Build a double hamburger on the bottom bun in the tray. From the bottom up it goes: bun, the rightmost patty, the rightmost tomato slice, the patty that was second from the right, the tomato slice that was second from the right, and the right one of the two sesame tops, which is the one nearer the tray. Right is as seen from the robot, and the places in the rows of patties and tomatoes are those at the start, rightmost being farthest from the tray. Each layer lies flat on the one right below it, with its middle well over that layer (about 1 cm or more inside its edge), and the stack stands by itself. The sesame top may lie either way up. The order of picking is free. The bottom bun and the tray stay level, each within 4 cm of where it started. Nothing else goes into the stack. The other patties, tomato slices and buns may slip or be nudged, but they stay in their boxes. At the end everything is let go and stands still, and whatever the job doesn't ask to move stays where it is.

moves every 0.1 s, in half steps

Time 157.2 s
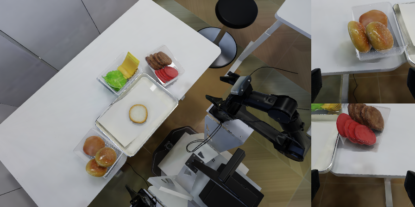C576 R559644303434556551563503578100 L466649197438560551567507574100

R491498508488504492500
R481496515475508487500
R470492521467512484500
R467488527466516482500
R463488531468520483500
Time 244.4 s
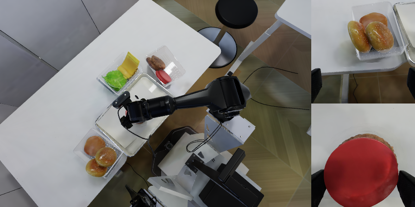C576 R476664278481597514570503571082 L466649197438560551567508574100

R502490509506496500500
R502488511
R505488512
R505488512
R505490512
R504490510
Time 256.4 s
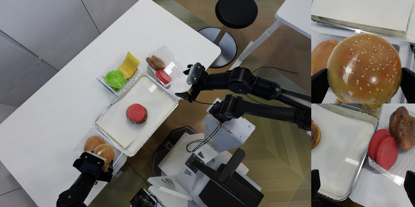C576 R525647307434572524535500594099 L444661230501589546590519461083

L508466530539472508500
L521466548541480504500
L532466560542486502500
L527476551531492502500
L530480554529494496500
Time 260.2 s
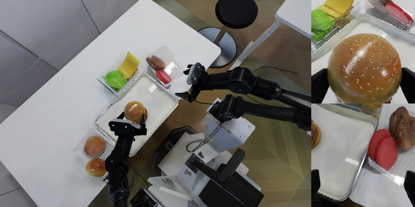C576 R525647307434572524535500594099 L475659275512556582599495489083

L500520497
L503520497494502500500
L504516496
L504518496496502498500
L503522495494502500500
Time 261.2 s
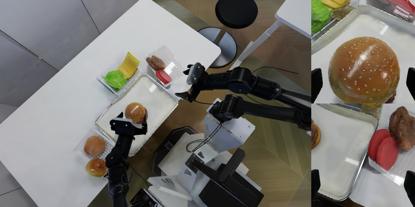C576 R525647307434572524535500594099 L475663275512559580599495488099

L506506495
L506506495
L504504496
L503504497
L502504496
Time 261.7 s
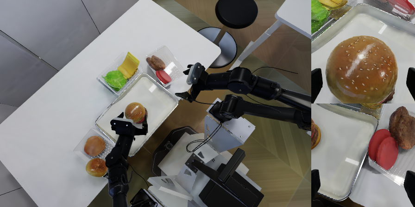C576 R525647307434572524535500594099 L476663275514559579599495487099

L500504497
hold
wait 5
L495466470
L488432441499498499500
L484418410489490499500
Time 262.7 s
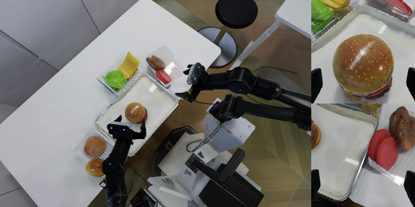C576 R525647307434572524535500594099 L474658269514560579599494488099

L483422394480484502500
L481438401477476504500
L480452418478474506500
L482464438484476506500
L484470458490482507500
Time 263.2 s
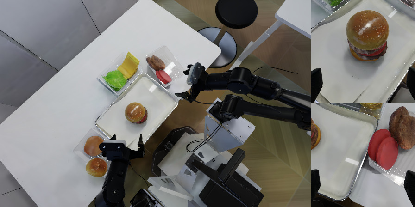C576 R525647307434572524535500594099 L472649251503572569600493502099

L485472468494484508500
L487472474497486508500
L488474478498486507500
L490474482501488507500
L492476485501492507500
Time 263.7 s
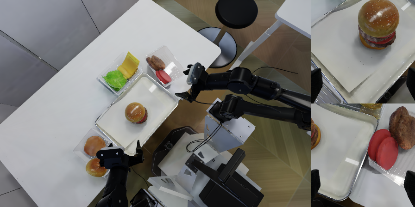C576 R525647307434572524535500594099 L470648244495577564599497511099

L492476488501492507500
L493474490501492507500
L493474490503492506500
L495476494504494507500
L497478500505498506500
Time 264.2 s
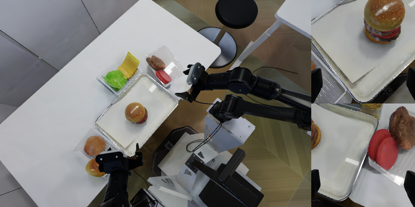C576 R525647307434572524535500594099 L470647241491579561599499516099

L496478504507500505500
L495478507507500505500
L497478508508500506500
L498476510510500505500
L497480508507500505500
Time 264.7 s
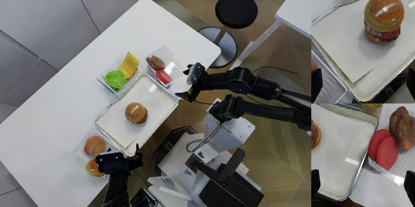C576 R525647307434572524535500594099 L470646241491578561599499516099

L495486507505500503500
L496492504
hold
hold
hold
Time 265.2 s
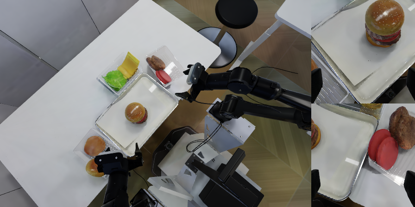C576 R525647307434572524535500594099 L469644242490577563599500516099

hold
hold
hold
hold
hold
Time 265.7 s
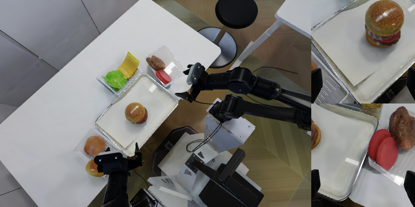C576 R525647307434572524535500594099 L469644242490577563599500516099

hold
hold
hold
hold
hold
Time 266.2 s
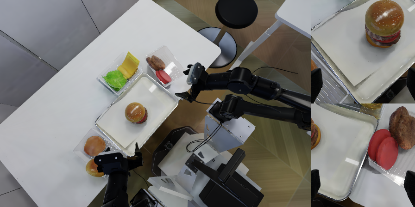C576 R525647307434572524535500594099 L469644242490577563599500516099

hold
hold
hold
hold
hold
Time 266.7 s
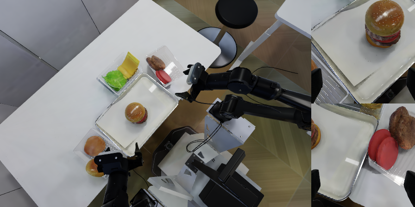C576 R525647307434572524535500594099 L469644242490577563599500516099

done
